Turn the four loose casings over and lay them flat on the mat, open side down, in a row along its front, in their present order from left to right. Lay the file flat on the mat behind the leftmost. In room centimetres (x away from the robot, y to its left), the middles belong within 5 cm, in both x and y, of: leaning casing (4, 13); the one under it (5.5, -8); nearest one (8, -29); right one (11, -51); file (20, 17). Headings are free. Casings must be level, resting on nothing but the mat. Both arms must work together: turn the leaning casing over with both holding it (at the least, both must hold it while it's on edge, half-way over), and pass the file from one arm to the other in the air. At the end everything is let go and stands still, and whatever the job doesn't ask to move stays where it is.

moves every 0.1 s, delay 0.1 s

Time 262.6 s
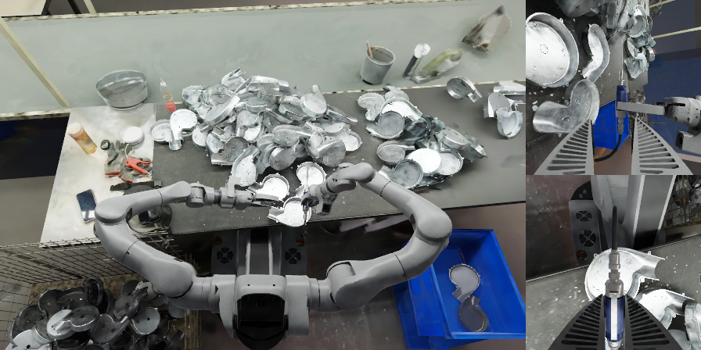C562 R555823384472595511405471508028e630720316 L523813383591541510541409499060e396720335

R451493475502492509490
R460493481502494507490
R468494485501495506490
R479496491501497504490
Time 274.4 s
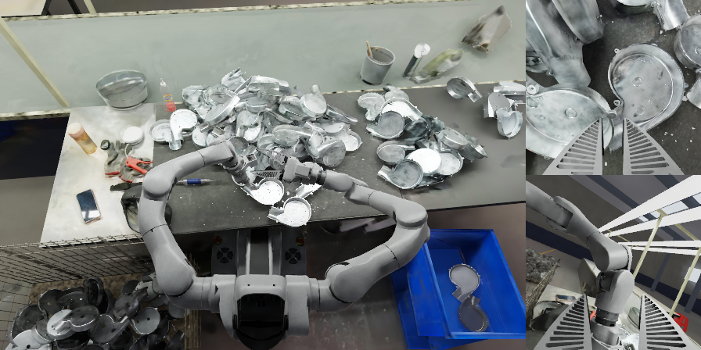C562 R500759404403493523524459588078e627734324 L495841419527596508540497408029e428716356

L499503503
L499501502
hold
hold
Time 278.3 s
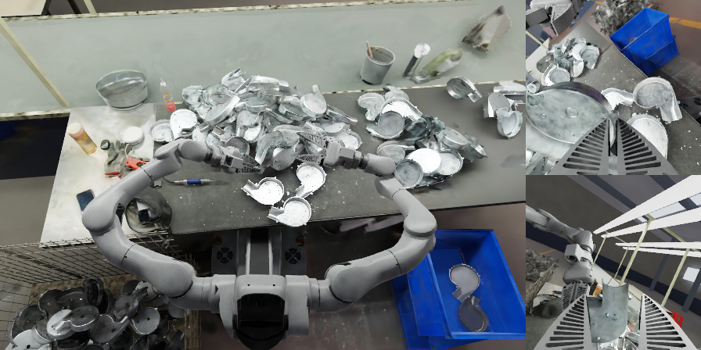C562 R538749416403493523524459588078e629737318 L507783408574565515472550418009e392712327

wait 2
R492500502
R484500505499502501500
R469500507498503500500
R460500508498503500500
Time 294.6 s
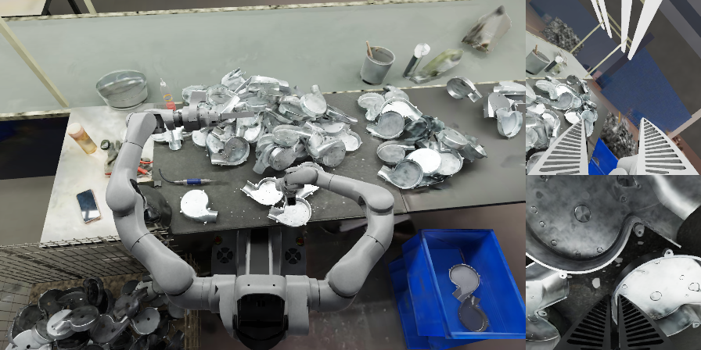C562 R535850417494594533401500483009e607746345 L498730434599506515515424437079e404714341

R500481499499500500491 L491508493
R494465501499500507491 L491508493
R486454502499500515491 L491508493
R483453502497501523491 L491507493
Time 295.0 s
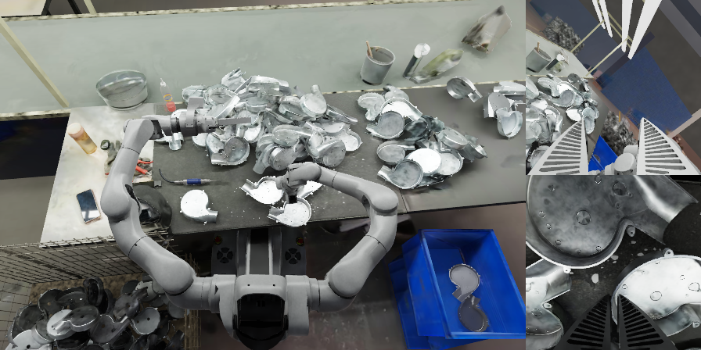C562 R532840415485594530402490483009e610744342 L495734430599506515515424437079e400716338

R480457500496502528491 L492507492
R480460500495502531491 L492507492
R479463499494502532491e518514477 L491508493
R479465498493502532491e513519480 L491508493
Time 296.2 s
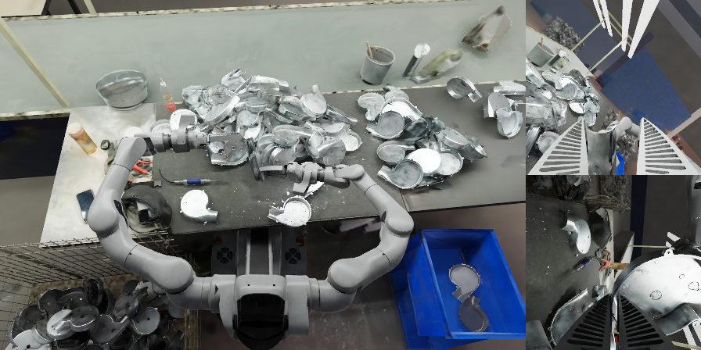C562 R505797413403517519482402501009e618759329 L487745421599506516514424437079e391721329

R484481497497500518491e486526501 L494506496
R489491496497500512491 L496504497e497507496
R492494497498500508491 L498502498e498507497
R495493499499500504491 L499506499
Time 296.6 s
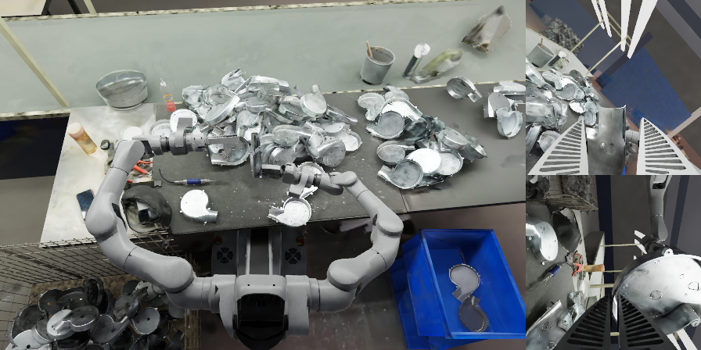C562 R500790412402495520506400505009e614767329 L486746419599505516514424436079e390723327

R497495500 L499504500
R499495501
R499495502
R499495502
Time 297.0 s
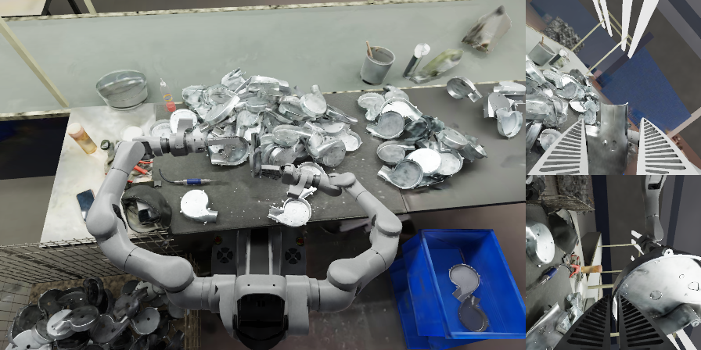C562 R500790412402495519506400506009e614768329 L486747419599505516514424437079e390724327

R499495501
R499496501
R499498500
R500498501
hold
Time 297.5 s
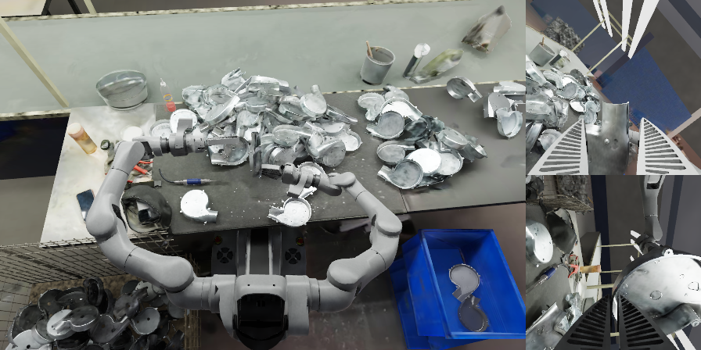C562 R500789412402494519507400505009e614768329 L485747419599505516514424437079e390724327

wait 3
L508501500
L516501500501501499500
L530499501502502498500
L541500503502502497500
L541499502502502498500
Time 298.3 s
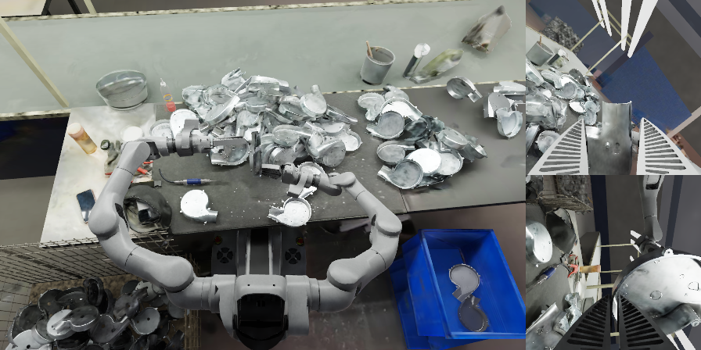C562 R500789412402494520507400505009e614768329 L493748420599505515514425435079e391725328

L534499502
L523497502
L516497501e504508505
L508497501e502507503
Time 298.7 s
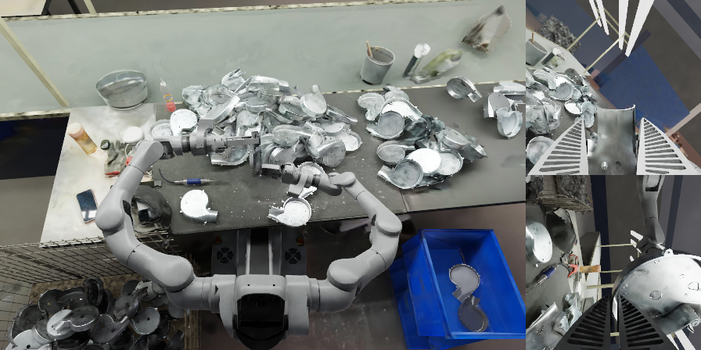C562 R500789412402494520507400505009e614768329 L504748421599504514512426434079e393726332

L504504498
L502503499
hold
hold
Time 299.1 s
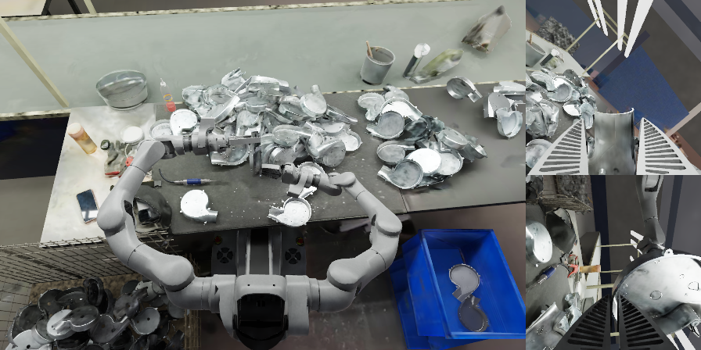C562 R500789412402494520507400505009e614768329 L505748421599503514512426434079e394728332

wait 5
L500500500500500499460
L500500500500500499460
L500498500500500499460
L500499500500500500460
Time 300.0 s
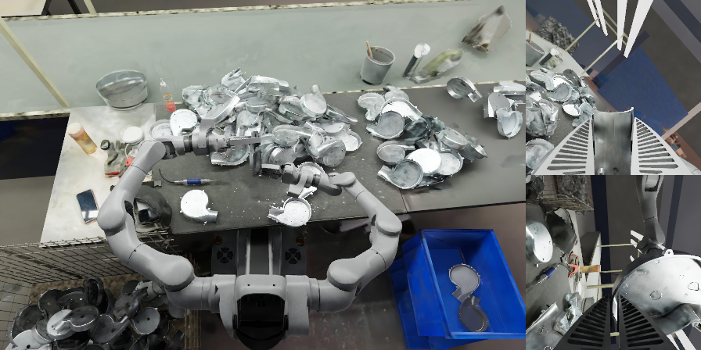C562 R500789413402495520507400505009e614768329 L506748421599503514511425434057e394728333

L500499500500500500460
L500499500500500500460
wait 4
R500500499500500500522
R500501499500500500522
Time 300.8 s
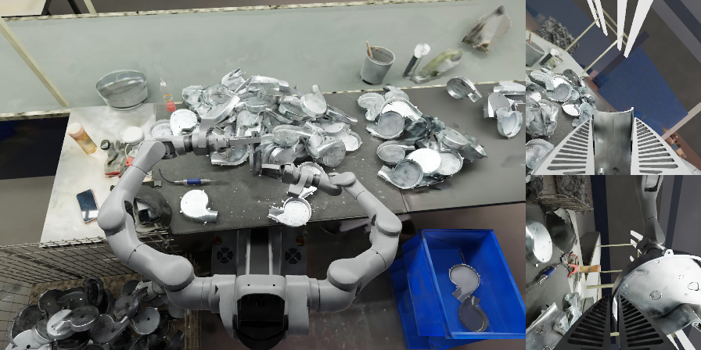C562 R500789412402494520507400505010e614768329 L506748421599503514511425434057e394728333

R500501500500500500518
R501503501
R500503500
R500502499
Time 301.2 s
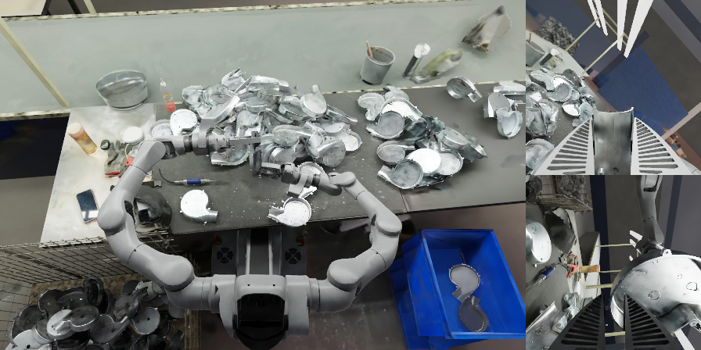C562 R500789413402494520507400505028e614768329 L506748421599503514511425434057e394728333

R500502499
R509502497
R519503496
R534500493 L499503499500501501490
R543496491 L499506498501502502490
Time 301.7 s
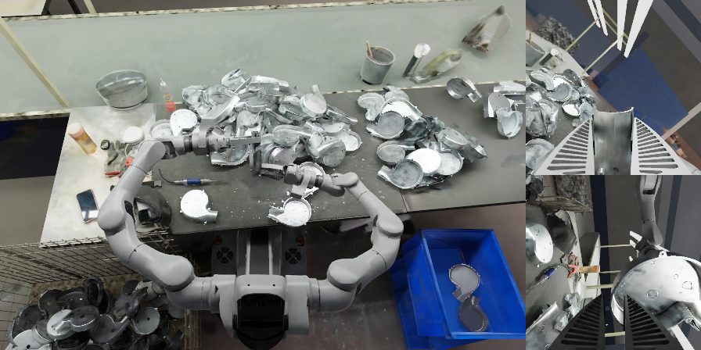C562 R504789411402494519507400505028e615767327 L506748421599503514511425434057e394728333

R537489492 L499523492504505509490
R527483494 L499537486507509516490
R514482496 L498545481509512520490
R508485498 L498547480510513521490
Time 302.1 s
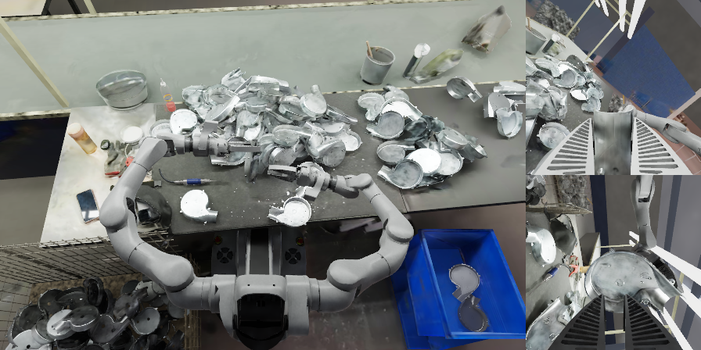C562 R517784408402494519507400505028e621764323 L505763415597522503518434427057e396726335

R503491499 L499550479510513522490
R502495500 L499550477510514522490e508497508
R501498500 L499549477511515523490e508498508
R501498501 L500552476510515523490
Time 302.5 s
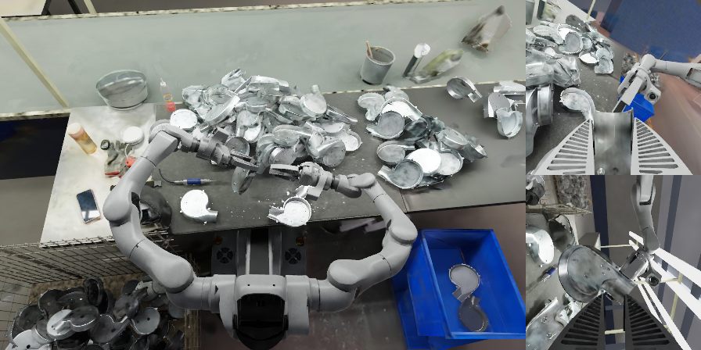C562 R517782407402494519507400505028e622763322 L503782408587549493521450416057e399723338

R501498501 L500552476510516523490
R501498501 L499549478511516523490
L499548478512516523490
L499548479513517523490
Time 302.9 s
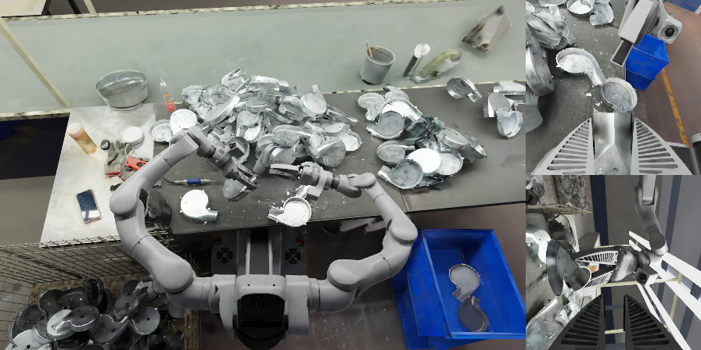C562 R517782407402494519507400505028e622762322 L501807397559579486514472405057e405721344

L498548480512517523490
L498548480512517523490
L499548480512517523490
L500548480512517523490
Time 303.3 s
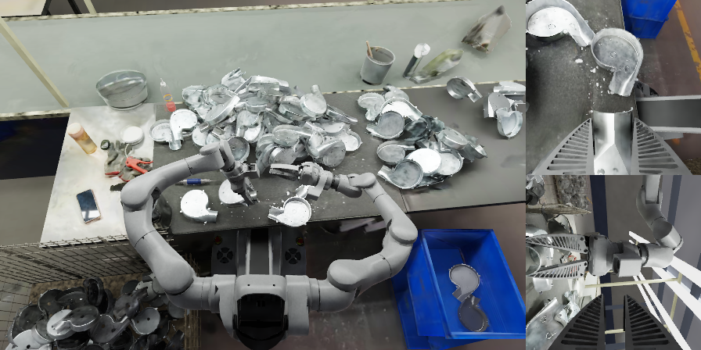C562 R518782407402494519507400505028e622762322 L499828389527596490498490401057e416720350

L502546484510514520490
L503544487508512516490
L504540492505507509490
L506535494503504504490
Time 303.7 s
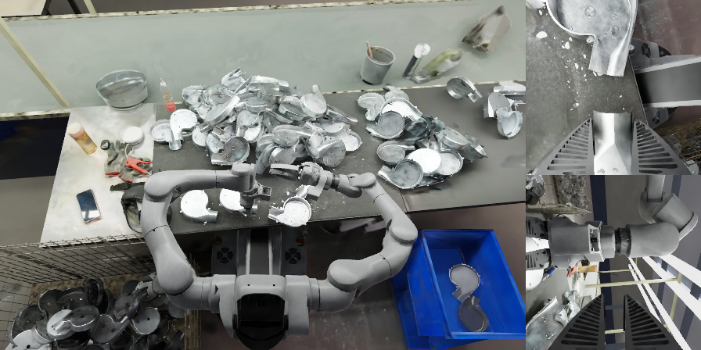C562 R518782407402494519507400505028e622762322 L499845384504600498483499401057e429723357

L503526498
L502517499
L501508503
L501503503e503498501
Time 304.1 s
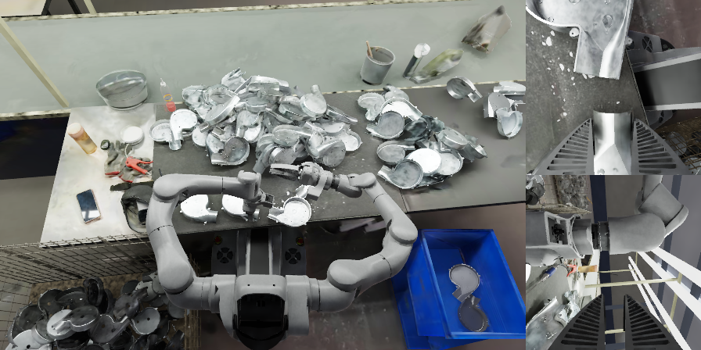C562 R518782407402494519507400505028e622762322 L500853383503600499483499402057e433727358

L501501503
L502499503
L502500502
hold
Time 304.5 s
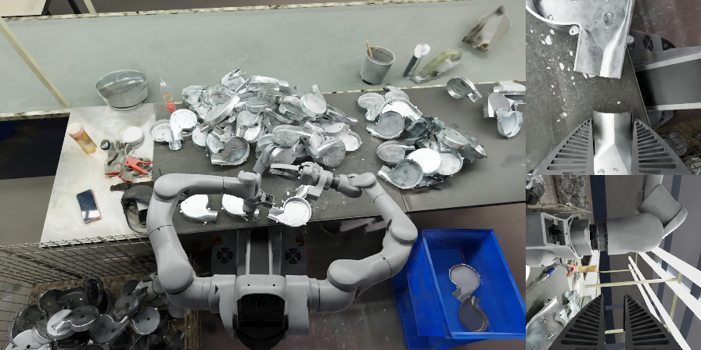C562 R518782407402494519507400505028e622762322 L500853383503600499482500402057e433727358

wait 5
R503506502501500496500 L500500500500500500524
R507511504502500491500 L500500500500500500524
R515522509503499480500 L500490500500500500523
R521531512504499472500 L499481500500500500505
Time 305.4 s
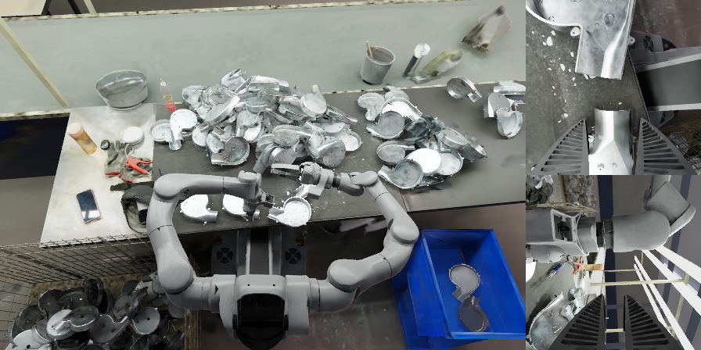C562 R520785409402503519497400504028e622760322 L500852383503600500482500402077e433726358

R525534515505499469500 L502464503501500495500
R526533515506499468500 L505452507503501491500e470470487
R526532515506499468500 L513451513508502482500e448479476
R525531516506499468500 L520453520512503474500
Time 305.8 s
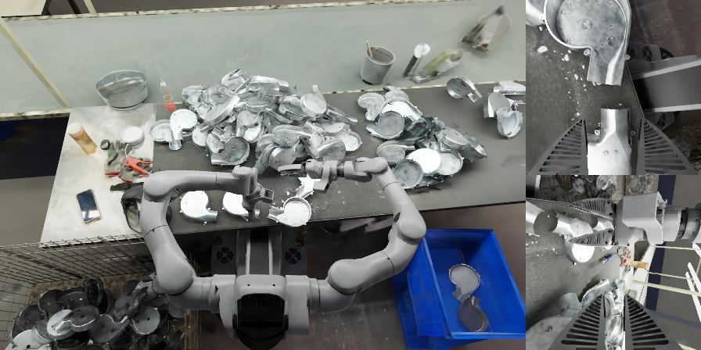C562 R530800414412544520455411498028e623752326 L504838385513599503480505402079e424720354

R524531517506499468500 L521460519512503469500
R522531517506499468500 L523465521512504467500
R522531517506499469500 L523467521513504466500
R522531517505499469500 L523467520513504465500
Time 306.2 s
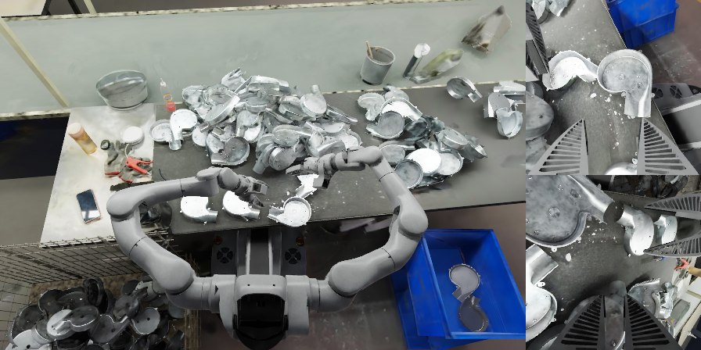C562 R543816421445580524416446491028e621744332 L517819395560578519483536408079e399725338

R521532517505499469500 L523467518512504466500
R519532517505499469500e477504524 L523468519512504466500
R516532515505498473500e476510522 L523471517511504468500e503544499
R512536512503498478500 L522475514510504471500e513548510
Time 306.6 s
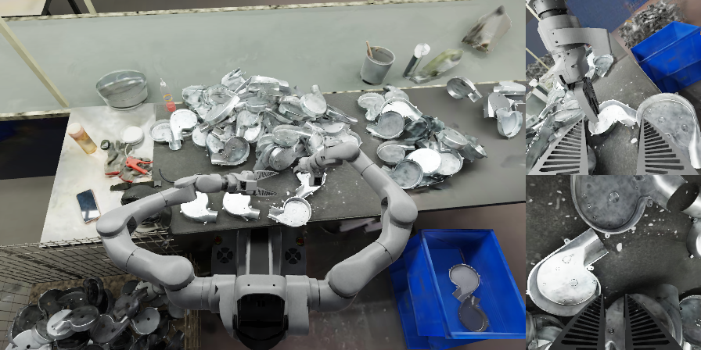C562 R553828428483594530402486489028e614744339 L527802405589536526501557418079e393738331

R506535509502499486500 L520487506507504477500
R501530509501499493500 L518488505506504481500
R500523505500500497500 L513489504505503487500
R498517503 L509494502503502492500
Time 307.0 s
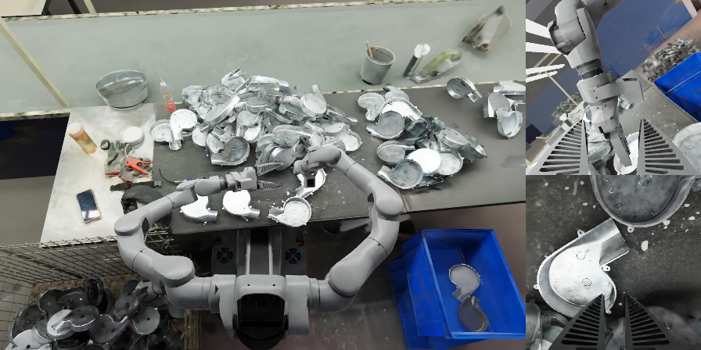C562 R555839432495595531401499488028e608747344 L534796408597508524514563423079e399751335

R499510501 L504498500501501496500
R500506500 L502501499
R500504500
R500504500
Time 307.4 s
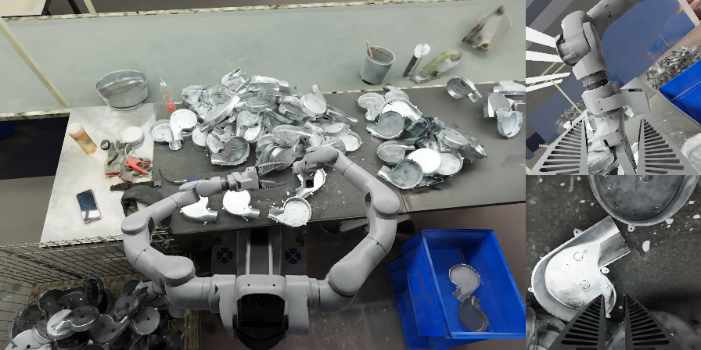C562 R555840432495595531401499488028e607748344 L535795408597505523515563424079e401754337

R500504499
R500504499
R500503500
hold
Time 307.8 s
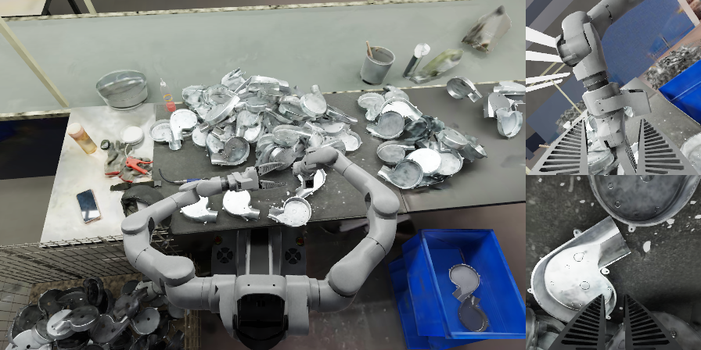C562 R555841432496595531401499488028e607748344 L535796408597505523515563424079e401754337

hold
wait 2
R500504501
R500507503
R500509503
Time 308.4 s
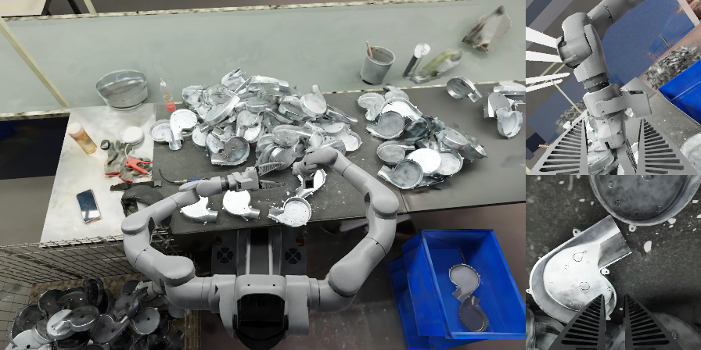C562 R555842433496595531401500488028e606749345 L535796408597505523515563424079e401754337

R499510503
R499510503
R499510503
R500508503
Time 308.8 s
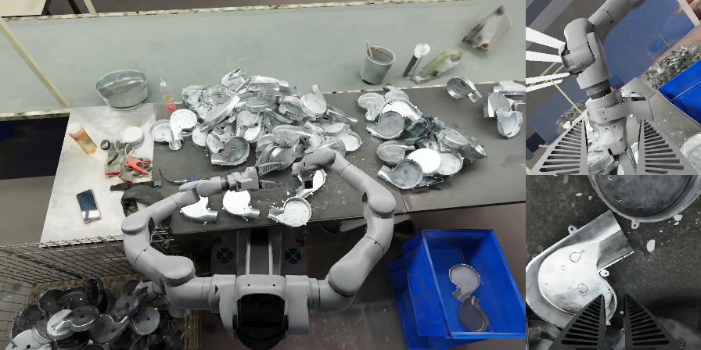C562 R555846434496595531401500488028e605750345 L535796408597505523515563424079e401754337

R500507503
R500506502
R500506501
R500505502
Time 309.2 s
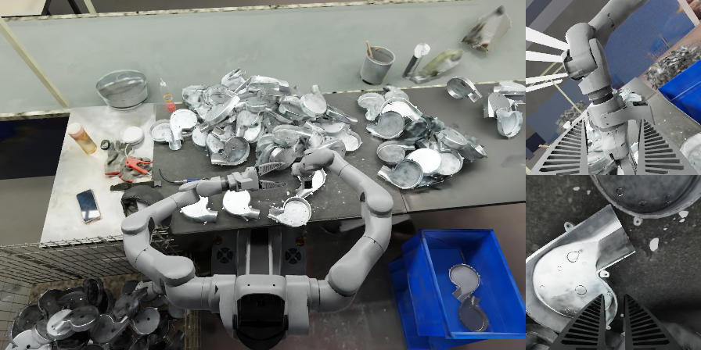C562 R555848435496595531401500488028e604751346 L535796408597505523515563424079e401754337

R500505502
R499504501
R500503501
hold
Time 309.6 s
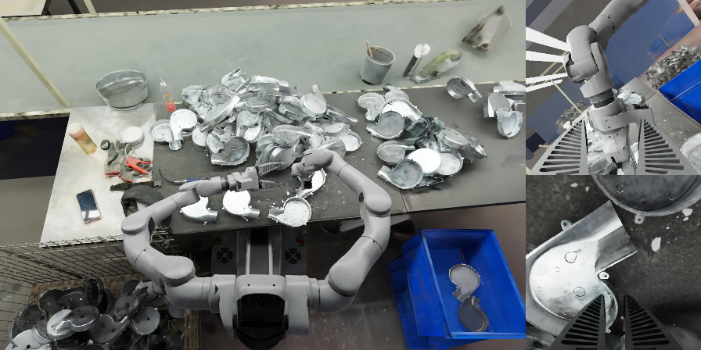C562 R555850436496595531401500488028e603752346 L535796408597505523515563424079e401754337

hold
hold
hold
R500500499500500500472 L499501499
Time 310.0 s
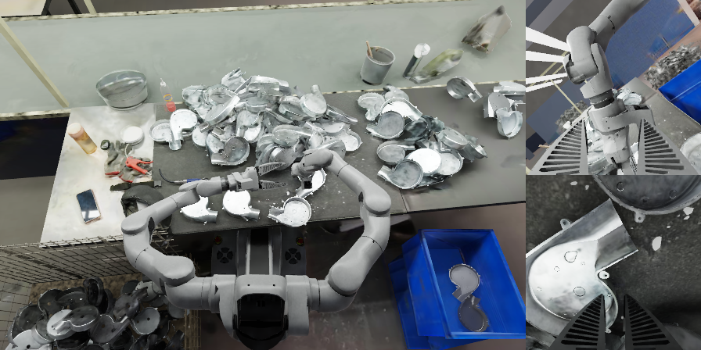C562 R555850436496595531401500488028e603752346 L535796408597505523515563424079e401754337

R500500499500500500472 L498502498
R500500500500500500489 L496504496
R501500500500501500492 L494506495
R501497498498499502492 L494508493
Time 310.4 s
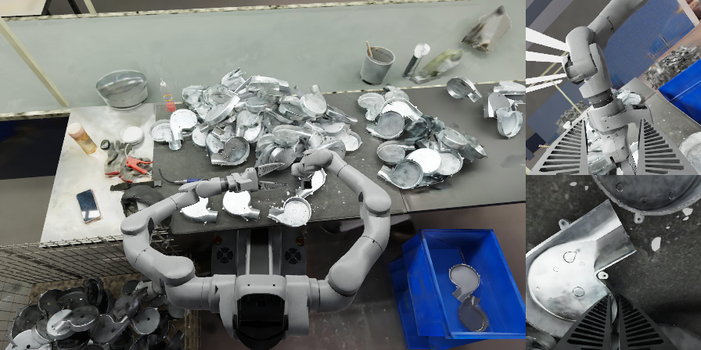C562 R554850436496595531401500488009e603752346 L534796407597504523515563424079e401754336

R501495496496498503492 L494509492
R498485490494495503492 L494509492
R495476485493494503492 L493509493
R486466482496496504492 L493509492
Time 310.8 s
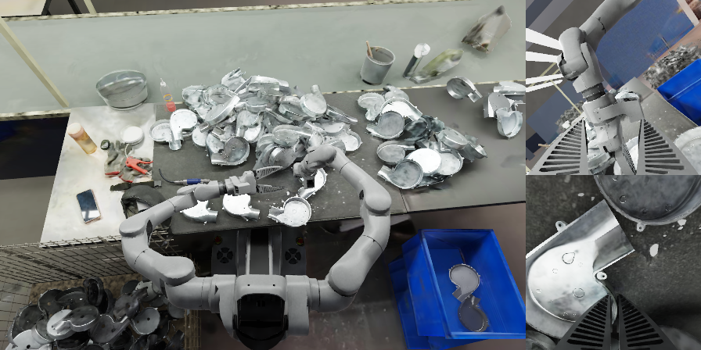C562 R555847431491597523402495483008e604749346 L532799404597504523515563424079e400755335

R481460482500498503492 L493509493
R480459485503500509492 L493509493
R482460491504502516492 L493509492
R489465496503504525492 L493509493
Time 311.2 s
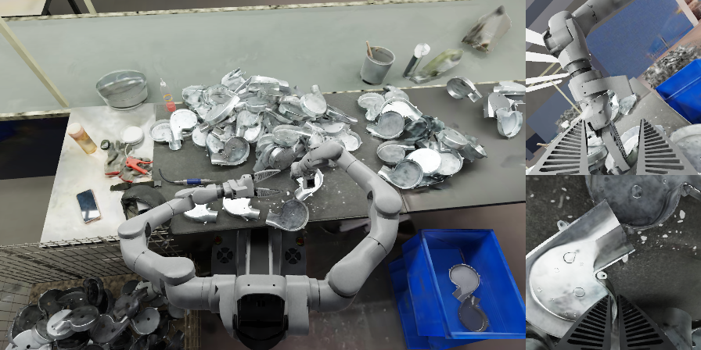C562 R547834425482595524403486481008e609746343 L530802402597504523515563424079e399756333

R492469499502504532492 L494509493
R500475499502504533492e529520462 L494509492
R500477496501504533492e522522465 L493509492
R501483493500504533492 L493509493
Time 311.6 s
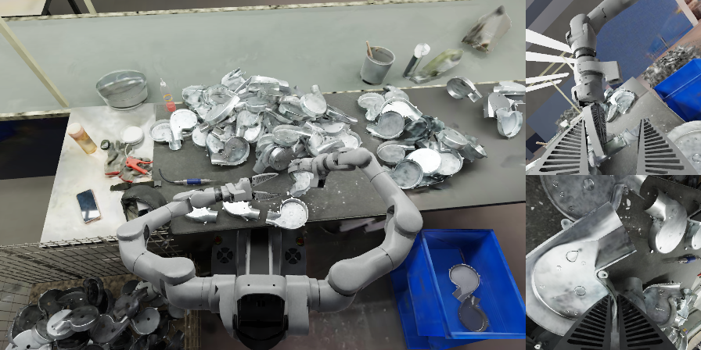C562 R541820426443577530418446482008e620749331 L528805399597504523515563424079e398757332

R500481495500503533493 L493509493
R499478501501504532493 L493509493
R498479502501504529493 L493509494
R499483501501503523493 L495507495
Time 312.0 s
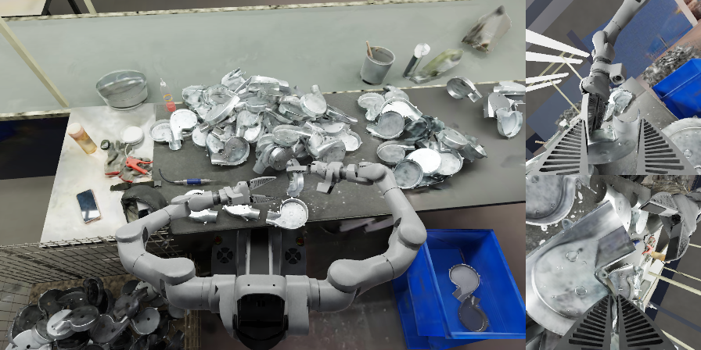C562 R539810424414539533454413485008e624758321 L525808396597504523515563424079e397758330

R498486502501502519493 L496506496
R497490502501501513493 L497504497
R498494501501501508493 L497503498
R499496501501501504493 L498502499
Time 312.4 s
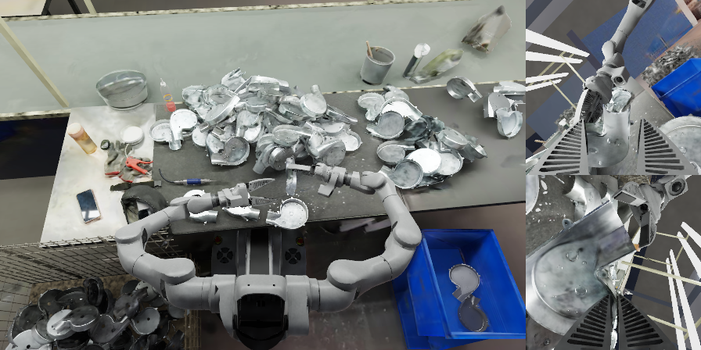C562 R539807424409523535470406484008e623762320 L524809395597504523515563424079e397758329

R499497501 L498502499
R499496502 L499502499
R500495502 L499502499
R500495502
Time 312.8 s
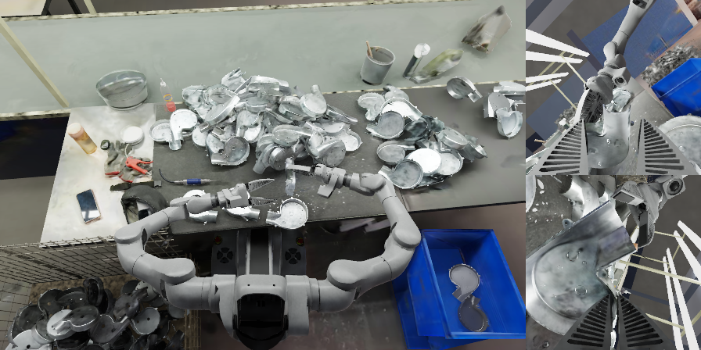C562 R539807424409521535472405484008e623763320 L524809395597504523515563424079e396758329

R500495502
R500495502
R500496501
R500497501
R500498501
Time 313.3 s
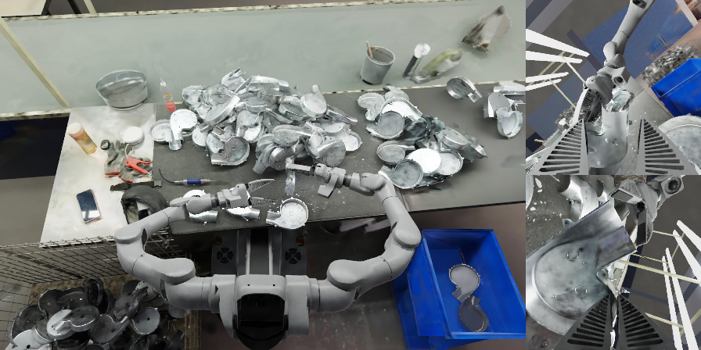C562 R539806424409521536472405484008e623763320 L524809395597505523515563424079e396758329

hold
hold
L507501502500501503500
L515501504500501505500
L528500509500502506500
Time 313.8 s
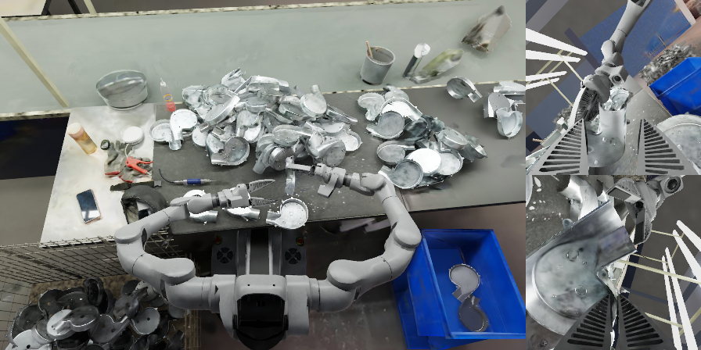C562 R539806424409520536473405484008e623763320 L526811395597508522512564424079e397758331

L538501510500503506500
L538500509500502504500
L533499507
L522500504
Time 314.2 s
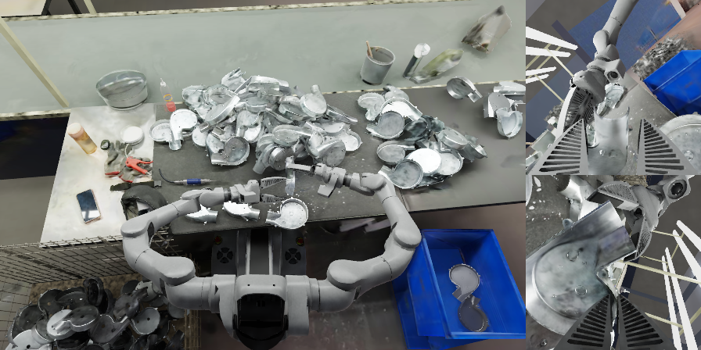C562 R539806424409520536473405484008e623763320 L538812398597514520507564424079e401757335

L514500504e507508503
L507500503
L503503500
L501502500
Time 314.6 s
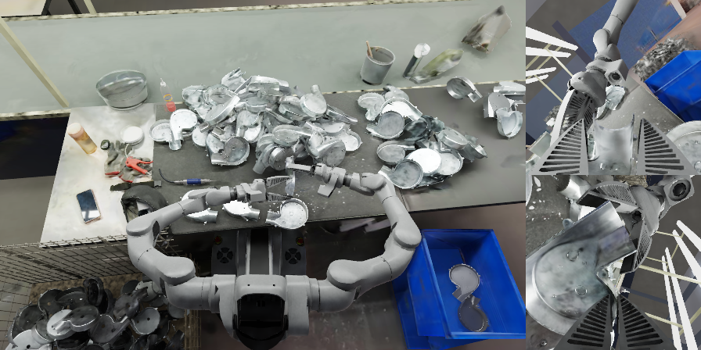C562 R539806424409520536473405484008e623763320 L543812399597514520507564423079e404759337

hold
hold
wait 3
L500500500500500501460
L500500500500500500460
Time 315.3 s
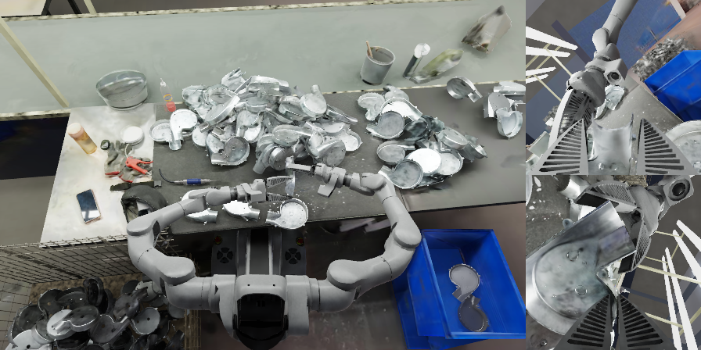C562 R539806424409520536472405484008e623763320 L543812399597515520506564423062e404760337

L500498500500500500460
L500499499500500500460
L500499499500500500460
L500499500500500500460
